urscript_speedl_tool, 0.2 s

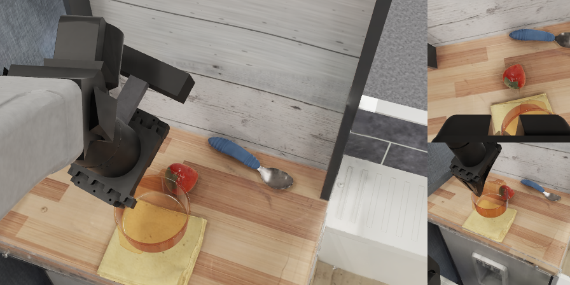R -105 531 333, 19 89 41, 87 4 -50, 3. Camera 595, 0 78 62, 100 0 0

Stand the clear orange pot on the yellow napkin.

speedl(in_tool([-0.001, 0.000, -0.001, 0.00, 0.00, 0.00]), a=5)
rq_move(255)
